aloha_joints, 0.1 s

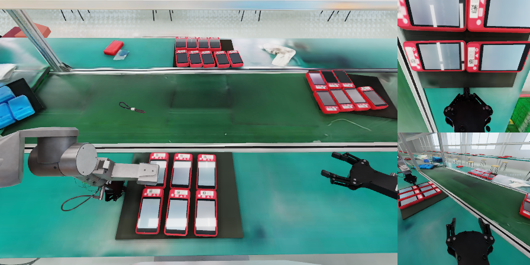R joints 5 107 -72 -104 70 -51 24, 298 -361 104, 64 66 -39, 71 -70 0, 70. L joints 72 113 -38 -130 -29 49 -33, 256 253 11, 3 -3 -100, -100 -1 -3, 0. Camera 103 21 560, 56 -1 -83, -1 -100 1
[1.264, 1.964, -0.659, -2.268, -0.505, 0.856, -0.567, 0.00, 0.091, 1.873, -1.254, -1.808, 1.221, -0.889, 0.419, 0.99]

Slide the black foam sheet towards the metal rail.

[1.290, 1.974, -0.675, -2.286, -0.532, 0.843, -0.549, 0.00, 0.091, 1.873, -1.254, -1.808, 1.221, -0.889, 0.419, 0.99]
